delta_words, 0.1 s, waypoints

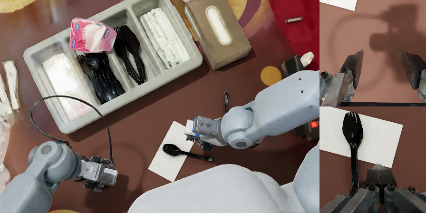R 111 1369 189, -29 96 4, 18 1 98, 1. L -145 1336 66, 36 93 -8, -22 0 -98, 48. Camera 1449, 0 98 21, 100 0 0

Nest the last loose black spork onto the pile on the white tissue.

R right 30 down 10 away 30 tipaway 1 ccw 26 tipright 2 open 17 L near 1 tipaway 0 open 1
